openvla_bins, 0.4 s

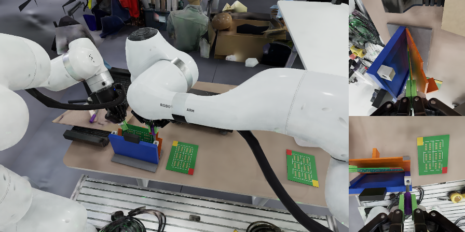R -70 42 744, 0 65 76, 96 21 -18, 15. L -194 42 860, 39 87 30, 22 -40 89, 3. Camera 798, 0 -65 -76

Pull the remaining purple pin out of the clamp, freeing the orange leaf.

128 128 128 128 128 128 0 127 132 130 128 128 128 0
